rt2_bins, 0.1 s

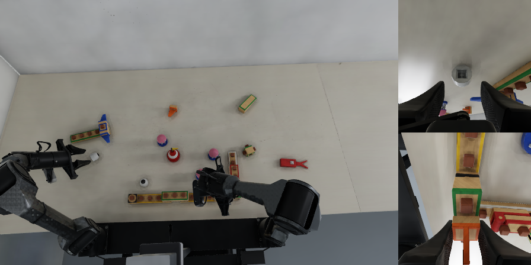R 124 -162 84, 1 -35 -94, 100 3 -1, 31. L 292 376 50, 30 -56 -77, 88 47 0, 46. Camera -40 -48 1013, 40 -3 -92, -5 -100 1

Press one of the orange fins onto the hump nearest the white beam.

0 127 127 125 127 130 129 255 128 128 128 128 128 128 137
